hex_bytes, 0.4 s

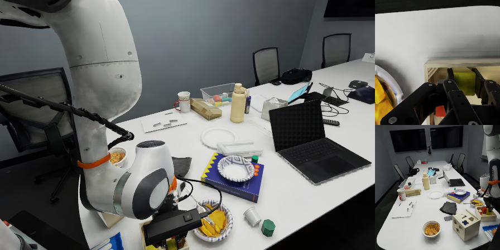R -75 594 281, 8 97 -23, -95 0 -30, 28. Camera 649, -3 52 86, 100 5 0

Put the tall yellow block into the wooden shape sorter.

88F7FD5F98048027F4FFE
